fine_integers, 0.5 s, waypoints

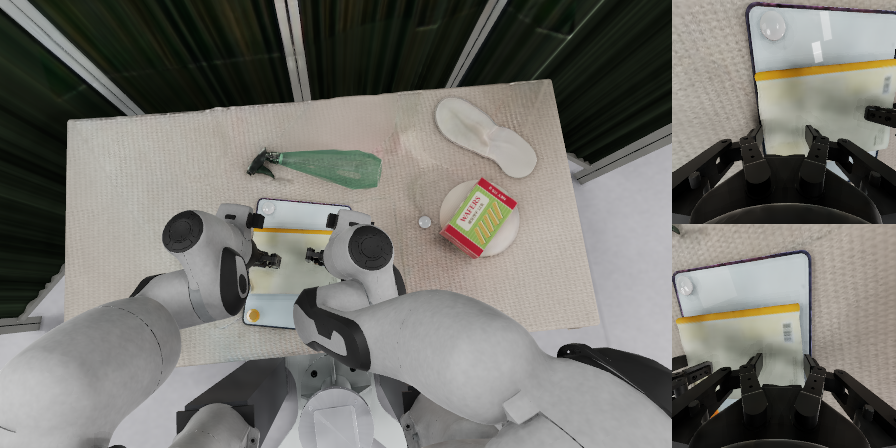R 358 -33 39, 3 19 -98, -25 -95 -19, 56. L 374 127 35, -7 -18 -98, -24 -95 20, 57. Camera 278 -36 985, 17 -2 -98, -9 -100 0
35806,-3300,3871,-29225,3818,-131,5575,37445,12740,3474,29246,-3623,-752,5659

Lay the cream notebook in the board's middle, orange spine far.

34881,-4598,3056,-29149,3648,-245,5568,39655,13612,3157,29166,-3670,-360,5643
